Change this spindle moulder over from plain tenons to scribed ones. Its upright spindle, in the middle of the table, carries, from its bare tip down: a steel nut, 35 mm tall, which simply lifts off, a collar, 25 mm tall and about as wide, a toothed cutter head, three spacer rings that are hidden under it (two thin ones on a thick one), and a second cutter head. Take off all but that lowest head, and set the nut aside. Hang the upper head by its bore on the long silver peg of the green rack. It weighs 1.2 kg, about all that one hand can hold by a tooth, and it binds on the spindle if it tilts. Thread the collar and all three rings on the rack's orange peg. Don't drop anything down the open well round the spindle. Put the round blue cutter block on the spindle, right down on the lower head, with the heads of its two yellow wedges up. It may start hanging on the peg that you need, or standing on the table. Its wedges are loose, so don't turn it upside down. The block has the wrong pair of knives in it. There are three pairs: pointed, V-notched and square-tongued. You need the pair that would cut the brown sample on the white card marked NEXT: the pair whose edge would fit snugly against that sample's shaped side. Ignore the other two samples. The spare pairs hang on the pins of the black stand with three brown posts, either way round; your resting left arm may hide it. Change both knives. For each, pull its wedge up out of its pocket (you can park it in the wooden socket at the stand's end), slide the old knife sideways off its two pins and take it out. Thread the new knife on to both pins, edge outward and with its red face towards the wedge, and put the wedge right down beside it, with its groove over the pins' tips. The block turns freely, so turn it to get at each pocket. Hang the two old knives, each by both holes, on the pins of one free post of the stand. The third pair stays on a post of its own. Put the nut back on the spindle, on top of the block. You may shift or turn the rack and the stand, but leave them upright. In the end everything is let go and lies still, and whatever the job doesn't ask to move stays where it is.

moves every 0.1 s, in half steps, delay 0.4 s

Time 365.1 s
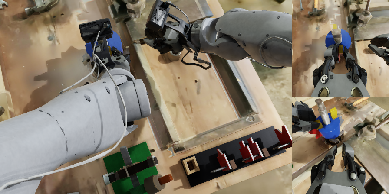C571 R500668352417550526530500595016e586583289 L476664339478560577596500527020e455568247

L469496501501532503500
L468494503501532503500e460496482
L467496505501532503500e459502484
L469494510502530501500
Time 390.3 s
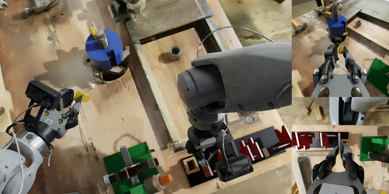C571 R539677268513587452406495467005e582564281 L458667309543538582589500454012e429567234

R514500502
R513500501
R500500500500500500496
R500500500
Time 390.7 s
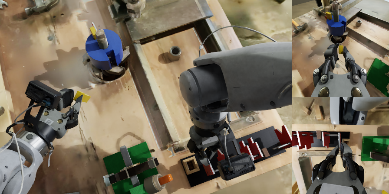C571 R540677269513587452406495467005e583564281 L458667309543538582589500454012e429567234

hold
hold
R500500496
R497502492502500496496
R497502492
R498500495
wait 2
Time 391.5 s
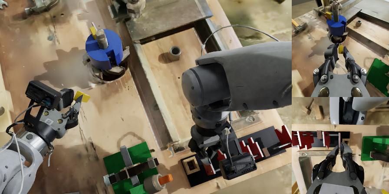C571 R540677269512587452406495467005e584564281 L458667309543538582589500454012e429567234

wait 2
R502500496
R502500495497498501496
R506500496
R509500500
R510500502
R509500504
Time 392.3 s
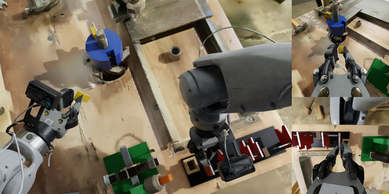C571 R540677268513587452406496466005e583564281 L458667309543538582589500454012e429567234

R513500506
R515500505
R515500505
R515502505
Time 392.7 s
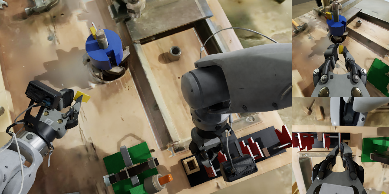C571 R541677268513587452406495466005e584564281 L458667309543538582589500454012e429567234

R516502503
R514502502
R510500502
R506500501
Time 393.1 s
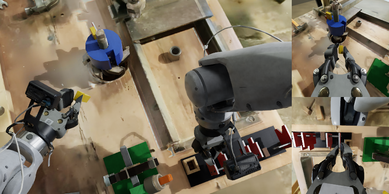C571 R543677269513587452406495466005e585564281 L458667309543538582589500454012e429567234

R504500500
hold
hold
hold
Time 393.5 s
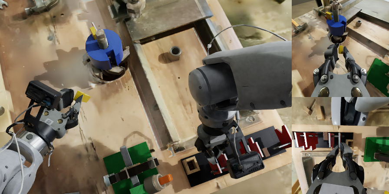C571 R544677270513587452406495466005e586564281 L458667309543538582589500454012e429567234

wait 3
R500502500500500500514
R498502499500502500509
R497502501500502500506
hold
R493472516
R490442533
R514446546
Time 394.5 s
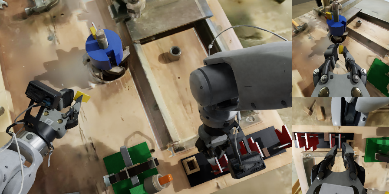C571 R545677269513586452406495466013e586563281 L458667309543538582589500454012e429567234

R541466545
R551480537
R554486531500502500500
R560490532
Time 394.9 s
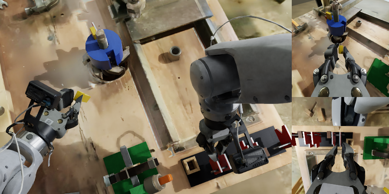C571 R545671272514586451406495466013e588561279 L458667309543538582589500454012e429567234

R566492534
R540494523
R540494523e510490492
R554494527500500500500e511490490
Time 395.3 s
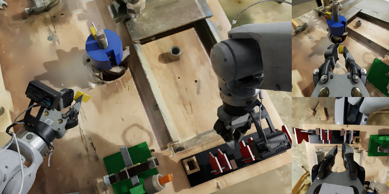C571 R556667278514586451406496466013e594558276 L458667309543538582589500454012e429567234

R570492534
R542494524
R542494524500502500500
R552494526
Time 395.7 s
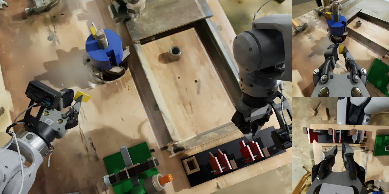C571 R567666283514586450406495466013e599557275 L458667309543538582589500454012e429567234

R553496529e505494494
R542496524e496492494
R525496518
R520502514
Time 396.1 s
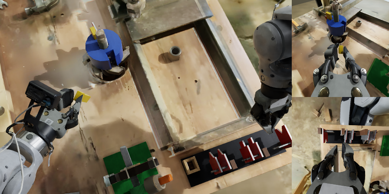C571 R578665287515585449406496465013e602556273 L458667309543538582589500454012e429567234

R520506509
R520508509e490500502
R516508507e485498504
R516506509
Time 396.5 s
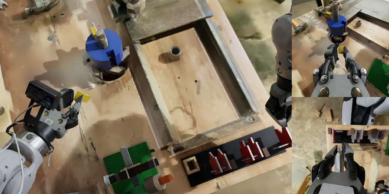C571 R585665290514585449406496466013e603556272 L458667309543538582589500454012e429567234

R512504508
R509504509500500500500
R510506507
R510506507e485500504
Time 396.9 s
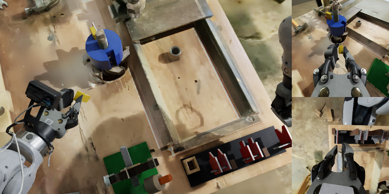C571 R589666291514585449406495466013e603555272 L458667309543538582589500454012e429567234

R506504505e481496502
R504502506
R499500506
R498500505
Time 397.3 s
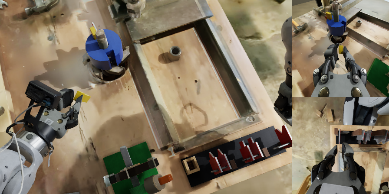C571 R591667291514585449406495466013e602556273 L458667309543538582589500454012e429567234

R498500505
R498500505
R498500504
hold
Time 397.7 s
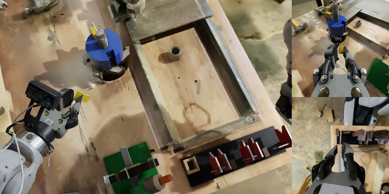C571 R592667291515584449406495466013e601555273 L458667309543538582589500454012e429567234

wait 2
R499518493
R500538485
R504542477498500499505
R506538478498500499505
R505532480
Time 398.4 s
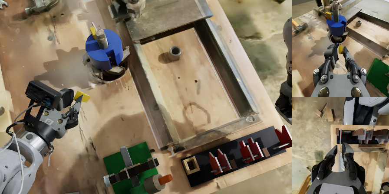C571 R592668292514585449406496466013e600556273 L458667309543538582589500454012e429567234

R505528480
R504516486498500499482
R503506493498500499482
R503502497498502499492
